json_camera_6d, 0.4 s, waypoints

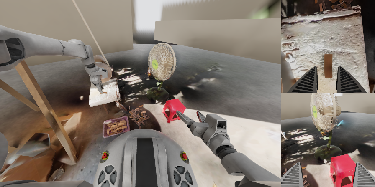R 300 121 503, 2 -34 94, 100 3 -1, 119. L -355 -30 726, -4 68 73, 19 73 -66, 45. Base. Camera 979, 0 -75 -67
{"right": {"position": [0.300, 0.121, 0.503], "rotation": [0.027, -0.941, -0.337, 0.999, 0.032, -0.010], "gripper": 0.119}, "left": {"position": [-0.355, -0.030, 0.726], "rotation": [0.981, -0.115, 0.158, 0.192, 0.725, -0.661], "gripper": 0.045}, "base": [0.000, 0.000, 0.000]}

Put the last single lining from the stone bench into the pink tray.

{"right": {"position": [0.300, 0.121, 0.503], "rotation": [0.027, -0.941, -0.337, 0.999, 0.032, -0.010], "gripper": 0.119}, "left": {"position": [-0.355, -0.013, 0.739], "rotation": [0.980, -0.119, 0.158, 0.194, 0.719, -0.667], "gripper": 0.047}, "base": [0.000, 0.000, -0.001]}
